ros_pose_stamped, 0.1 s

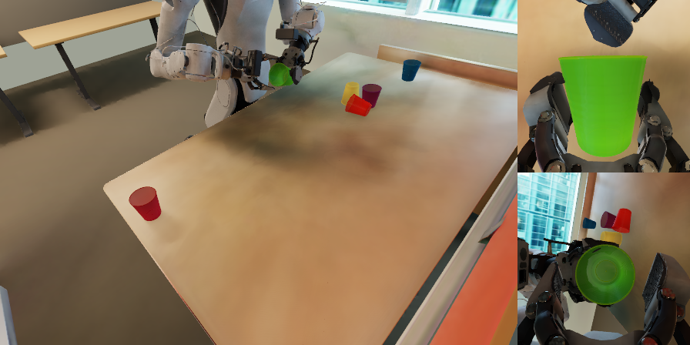R 358 -175 252, 56 78 -26, 19 -43 -88, 90. L 340 -126 214, 26 -83 -49, -96 -25 -9, 71. Camera 985 -779 616, -59 46 -67, 67 74 -8
right_pose: {position: {x: 0.3584, y: -0.1746, z: 0.2521}, orientation: {x: -0.791, y: 0.081, z: -0.301, w: 0.527}}
right_gripper: {position: 0.0900}
left_pose: {position: {x: 0.3404, y: -0.1257, z: 0.2139}, orientation: {x: 0.669, y: -0.545, z: 0.420, w: 0.279}}
left_gripper: {position: 0.0711}

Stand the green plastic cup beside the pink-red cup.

right_pose: {position: {x: 0.3533, y: -0.1614, z: 0.2455}, orientation: {x: -0.795, y: 0.076, z: -0.301, w: 0.520}}
right_gripper: {position: 0.0903}
left_pose: {position: {x: 0.3406, y: -0.1255, z: 0.2141}, orientation: {x: 0.670, y: -0.544, z: 0.421, w: 0.278}}
left_gripper: {position: 0.0611}
